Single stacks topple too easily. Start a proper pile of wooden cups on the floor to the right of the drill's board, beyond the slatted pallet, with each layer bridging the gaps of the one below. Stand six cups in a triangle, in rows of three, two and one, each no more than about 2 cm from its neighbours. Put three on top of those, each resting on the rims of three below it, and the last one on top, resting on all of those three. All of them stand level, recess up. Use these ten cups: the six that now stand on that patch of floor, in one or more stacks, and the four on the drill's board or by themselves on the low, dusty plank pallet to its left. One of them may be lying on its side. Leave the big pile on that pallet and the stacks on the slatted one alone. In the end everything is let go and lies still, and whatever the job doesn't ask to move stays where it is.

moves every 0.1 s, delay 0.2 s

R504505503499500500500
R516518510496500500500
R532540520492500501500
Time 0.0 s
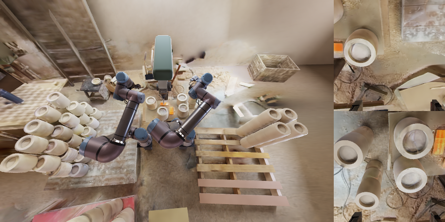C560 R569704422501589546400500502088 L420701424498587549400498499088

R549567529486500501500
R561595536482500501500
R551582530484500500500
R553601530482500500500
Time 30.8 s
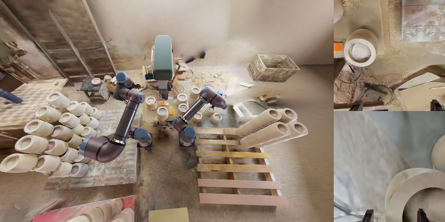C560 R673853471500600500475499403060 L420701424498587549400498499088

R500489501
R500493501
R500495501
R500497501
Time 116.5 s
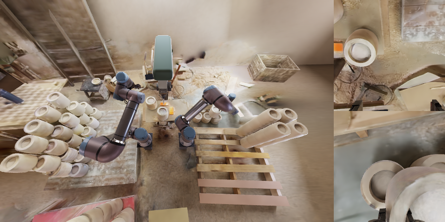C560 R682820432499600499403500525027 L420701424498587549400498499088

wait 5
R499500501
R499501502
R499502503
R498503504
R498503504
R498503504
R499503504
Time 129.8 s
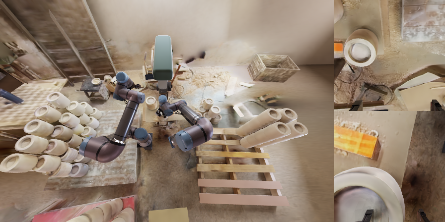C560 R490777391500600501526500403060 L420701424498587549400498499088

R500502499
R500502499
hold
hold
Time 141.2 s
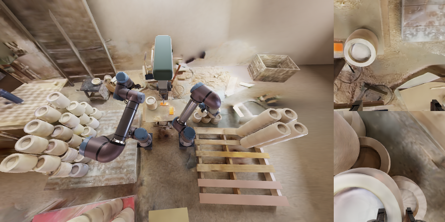C560 R623823431500600500429500429038 L420701424498587549400498499088

R499482499
R499478500
R500476500
R500480500
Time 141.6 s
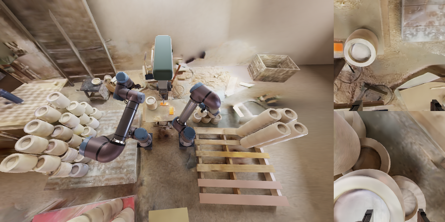C560 R623821430500600500429500429061 L420701424498587549400498499088

R500486500
R500491500
R499495500
R499498500
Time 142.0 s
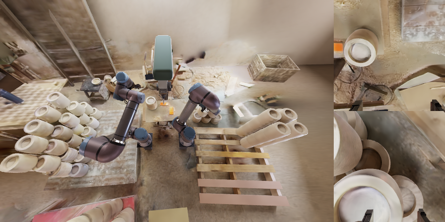C560 R623816431500600500429500429061 L420701424498587549400498499088

R499499500
hold
hold
hold
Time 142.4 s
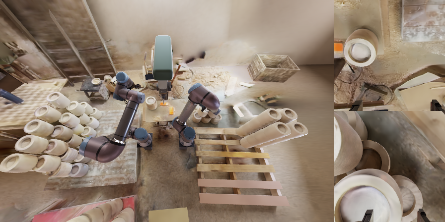C560 R623815431500600500429500429061 L420701424498587549400498499088

hold
R511499498500502500500
R541493492500507500500
R584485480500515500500
R629476461500524500500
R613479464500521500500
R637472443500526500500
R602479453500520501500
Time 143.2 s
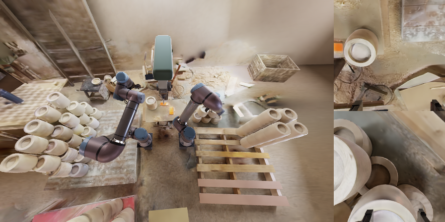C560 R639812427500600500422500437061 L420701424498587549400498499088

R619472431500524501500
R589479444500518501500
R601474426500522500500
R598473419500522500500
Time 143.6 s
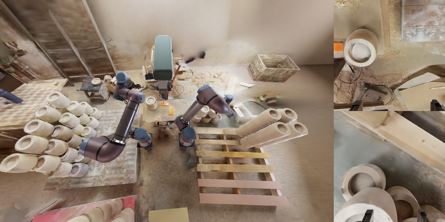C560 R667805415500600500412500453061 L420701424498587549400498499088

R577479433500518500500
R562482442500514500500
R539489461500509500500
R523494476500505500500
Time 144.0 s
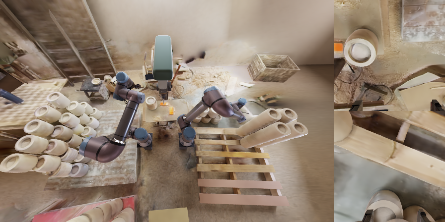C560 R690799398500600500405500468061 L420701424498587549400498499088

R512497486500503501500
R506499493
R503500496
R502501498
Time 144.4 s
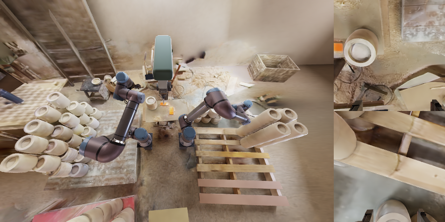C560 R697797391500600500404500474061 L420701424498587549400498499088

hold
hold
hold
hold
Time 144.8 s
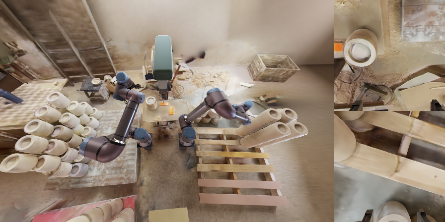C560 R697797390500600500403500474061 L420701424498587549400498499088

hold
L501504502499499499500
L506516508497495497500
L512535517493490494500
L518557525488483491500
L524579531483476488500
L528599533479470487500
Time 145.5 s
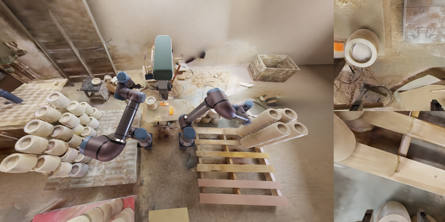C560 R697797390499600500403499474061 L421704426498589546400500495088

L529614530477465486500
L529624524475462487500
L522597515480470491500
L520597508480469493500
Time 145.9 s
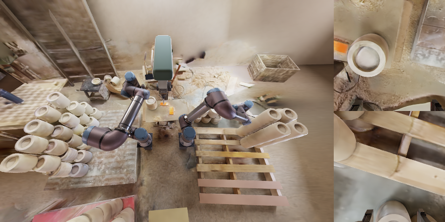C560 R697797390499600500403499474061 L427722433499594534403507476088

L517594502481470494500
L515592497481470496500
L513584494483472497500
L510566493486478498500
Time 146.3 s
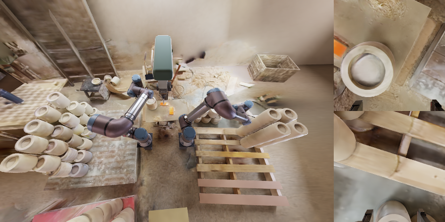C560 R697797390499600500403499474061 L433750437500599514416507447088

L507544494491485499500
L504526496494491499500
L502514498497495500500
L501507499
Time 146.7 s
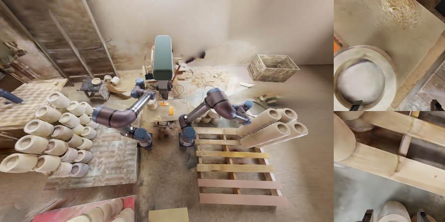C560 R697797390499600500403499474061 L435767435500600502427501431088

L500504499
L500502499
hold
hold
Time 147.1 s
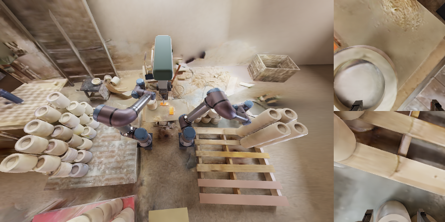C560 R697797390499600500403499474061 L436769435500600500430500429088

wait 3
L502503500
L504507499
L505510498
L505511498
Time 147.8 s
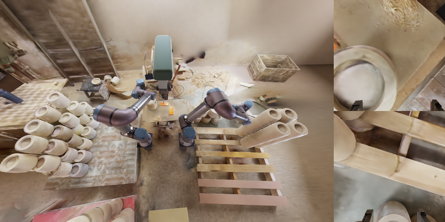C560 R697797390499600500403499474061 L436769435500600500430500429088

L505511498
L505511498
L505510498
L504509498
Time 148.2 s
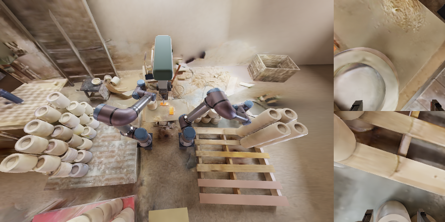C560 R697797390499600500403499474061 L437772434500600500430500429088

L504508498
L503508498
L503507499
L503506499
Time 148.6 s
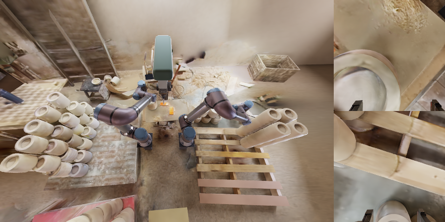C560 R697797390499600500403499474061 L438774434500600500430500429088

L503506499
L502505499
L502505499
L502504499
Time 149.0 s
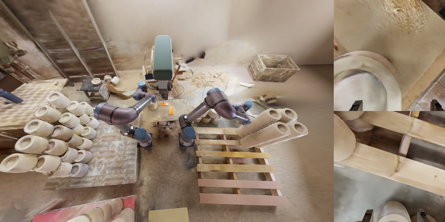C560 R697797390499600500403499474061 L439776433500600500430500429088

L502504499
L502504499
L502504499
L502504499
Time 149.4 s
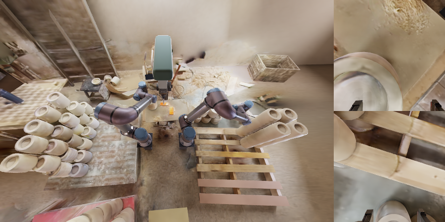C560 R697797390499600500403499474061 L439777433500600500430500429088

L502504499
L502504499
L502504499
L501503499
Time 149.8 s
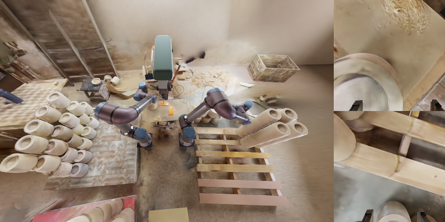C560 R697797390499600500403499474061 L440778433500600500430500429088

L501502500
hold
hold
hold
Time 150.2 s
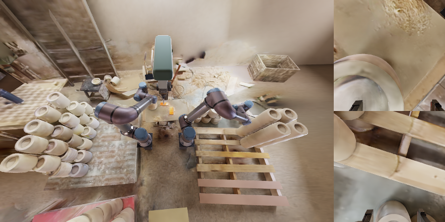C560 R697797390499600500403499474061 L440778433500600500430500429088

L500500500500500500460
L500500500500500500460
L500500500500500500460
hold
L500500500500500500460
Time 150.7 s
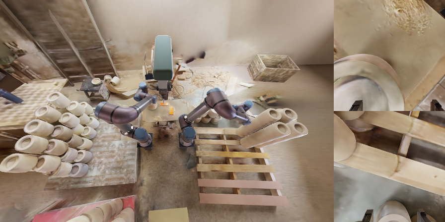C560 R697797390499600500403499474061 L440778433500600500430500429088

L500499500500500500460
L500499500500500500460
L500499500500500500460
L500499500500500500460
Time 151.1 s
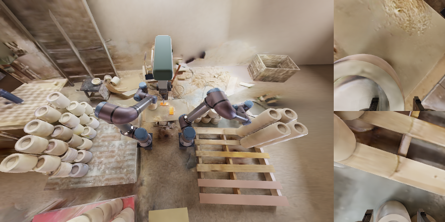C560 R697797390499600500403499474061 L440778433500600500430500429045

L500499500500500500471
L500493500500500500473
L500487500500500500473
L500481501500500499473
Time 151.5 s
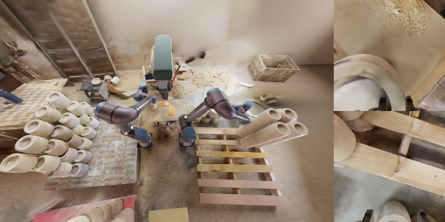C560 R697797390499600500403499474061 L440778433500600500430500429028

L500482502
L500486501
L500491501
L500495501
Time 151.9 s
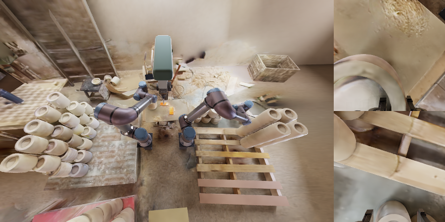C560 R697797390499600500403499474061 L440775432500600499430500429028

L500497501
L500498501
L500499501
hold
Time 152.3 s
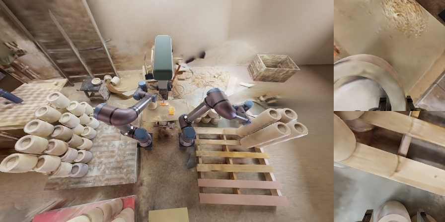C560 R697797390499600500403499474061 L440774432500600499430500429028

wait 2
L506497496
L520490482
L539481461
L554475436
L561472415
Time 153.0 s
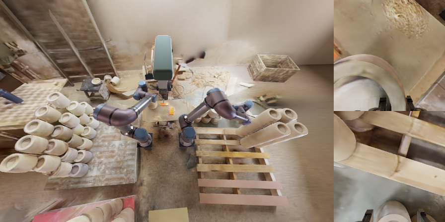C560 R697797390499600500403499474061 L442772432501600500430501429028

L559473402
L549479399
L536486408
L522493427
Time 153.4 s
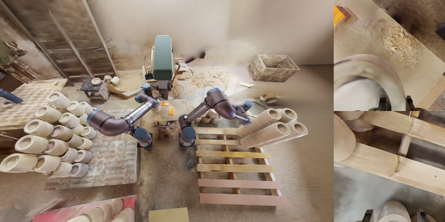C560 R697797390499600500403499474061 L456765414501600500430501429028

L512498451
L505500471
L502501485
L500502492
